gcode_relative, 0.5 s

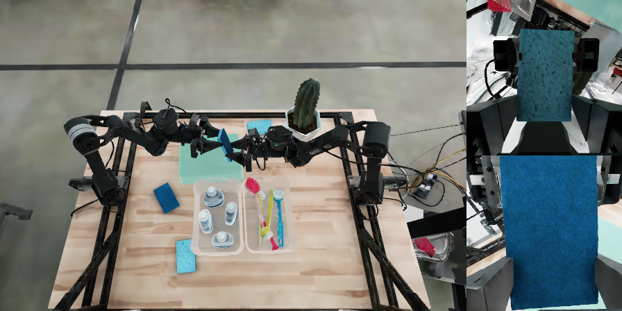R 137 33 135, 7 99 -15, 88 -13 -45, 54. L 159 60 177, -13 -99 1, 89 -12 -45, 59. Camera -255 13 928, 42 1 -91, 0 -100 -1

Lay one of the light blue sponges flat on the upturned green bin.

T1 G91 G1 X-0.5 Y0.3 Z-0.4 A0.0 B0.0 C0.0 S46.2
T2 G91 G1 X0.7 Y20.6 Z-2.0 A0.9 B0.9 C2.7 S79.7
